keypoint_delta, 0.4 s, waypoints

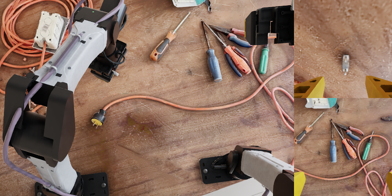R 261 501 264, -5 88 46, 99 1 10, 94. L -105 759 267, -2 100 -3, 44 4 90, 45. Camera 814, 0 97 22, 100 0 0

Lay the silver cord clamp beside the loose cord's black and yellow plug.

L504499503501498500505500508
